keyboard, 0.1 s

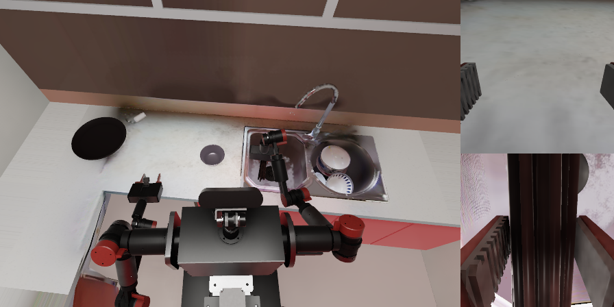R 181 1165 682, 10 98 20, 98 -7 -17, 33. L -399 1146 579, 0 36 93, 100 -2 1, 70. Camera 1429, 0 85 53, 100 0 0

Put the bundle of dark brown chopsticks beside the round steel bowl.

R> a52 f7 s15 j2 x33
